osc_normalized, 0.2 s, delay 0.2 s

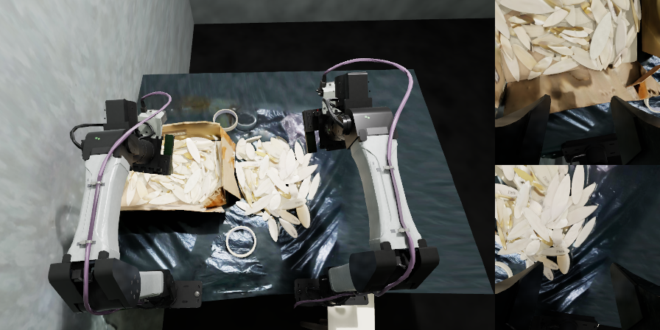R 342 -204 261, 52 9 -85, 15 -99 -2, 75. L 305 236 214, 42 -12 -90, -18 -98 5, 67. Camera -48 -10 918, 45 1 -89, -1 -100 -1

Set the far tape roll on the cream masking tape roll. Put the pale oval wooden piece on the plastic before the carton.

[0.089, 0.082, -0.071, 0.003, -0.018, 0.044, -0.60, 0.029, -0.045, -0.107, -0.016, 0.002, -0.066, -0.31]
